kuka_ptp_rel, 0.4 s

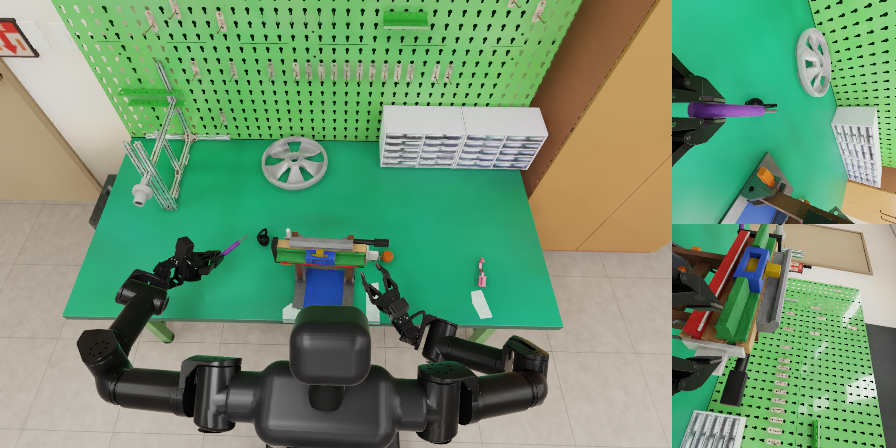R joints -34 -65 87 -120 -31 -27 -39, 423 -109 262, 85 52 11, 50 -85 14, 49. L joints -18 76 -43 -83 61 0 -34, 511 411 159, 66 -57 -50, -66 -75 0, 16. Camera -151 -29 1428, 54 2 -84, 4 -100 0

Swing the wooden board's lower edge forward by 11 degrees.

R: PTP_REL {A1 10.19, A2 15.66, A3 -5.05, A4 13.10, A5 13.69, A6 -3.02, A7 -19.20}
R: GRIP(46.1)
L: PTP_REL {A1 -9.59, A2 -6.11, A3 -0.62, A4 5.56, A5 -10.19, A6 1.25, A7 -17.88}
L: GRIP(0.0)
